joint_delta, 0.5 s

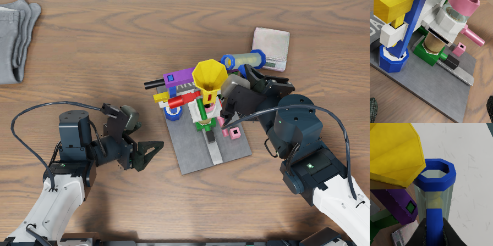R joints 28 65 39 13 7 -54, 355 -89 275, 91 33 -23, 37 -46 81, 12. L joints 0 73 23 3 51 12, 270 124 118, 44 -77 -46, -66 -63 41, 90. Camera 22 38 925, 33 0 -95, 0 -100 0

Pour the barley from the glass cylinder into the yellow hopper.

R511476513510479491488 L500500500500500500501
